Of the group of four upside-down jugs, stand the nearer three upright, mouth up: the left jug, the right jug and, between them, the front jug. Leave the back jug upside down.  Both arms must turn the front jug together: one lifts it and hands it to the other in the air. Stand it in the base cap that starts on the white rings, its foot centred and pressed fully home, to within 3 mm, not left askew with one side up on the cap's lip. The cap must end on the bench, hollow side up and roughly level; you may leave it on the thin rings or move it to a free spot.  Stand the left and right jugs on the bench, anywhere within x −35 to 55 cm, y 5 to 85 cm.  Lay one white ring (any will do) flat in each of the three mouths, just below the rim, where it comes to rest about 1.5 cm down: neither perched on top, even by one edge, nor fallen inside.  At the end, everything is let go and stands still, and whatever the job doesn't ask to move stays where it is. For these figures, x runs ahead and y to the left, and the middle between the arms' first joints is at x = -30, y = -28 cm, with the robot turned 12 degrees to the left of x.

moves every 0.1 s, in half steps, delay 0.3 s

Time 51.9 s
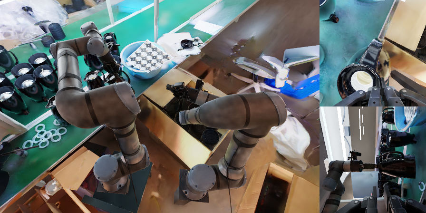C556 R513682409410506543505600498016 L437698440523597492594476475004

L496574522514500540495
L500554513508500524495
L501536507505500513495
L500520504503500508495
L501510503
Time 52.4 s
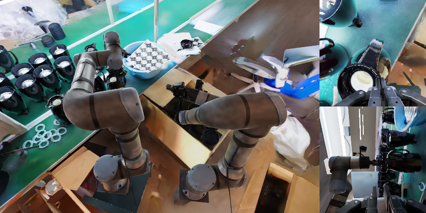C556 R513682409410506543505600498016 L436710446490600502596510474004

L502504501
hold
hold
hold
hold
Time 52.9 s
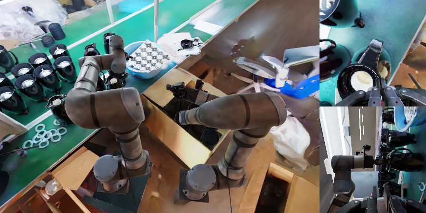C556 R513682409410506543505600498016 L436714446486599504595515474004

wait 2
L500512500
L499526502501502498495
L499530502
L497532501
L497524501500500500524
L498516499500500500524
L498510499500500500524
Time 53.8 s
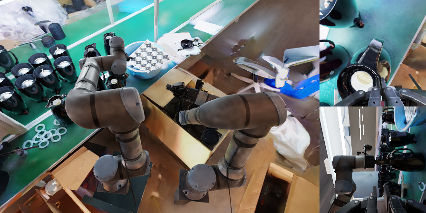C556 R513682409410506543505600498016 L436716446486599504595515474004

L498506499500500500524
L498506499500500500514
L500504500
hold
hold
